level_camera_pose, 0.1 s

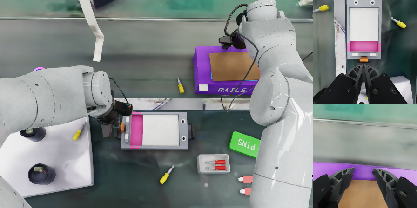R 296 763 552, -1 94 35, 100 0 4, 50. L -125 745 242, 14 99 0, 0 0 -100, 0. Camera 859, 1 92 38, 100 -1 0
R574691388499594535600500504050 L469686310514599500500500400000

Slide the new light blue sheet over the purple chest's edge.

R574690388499594535600499504050
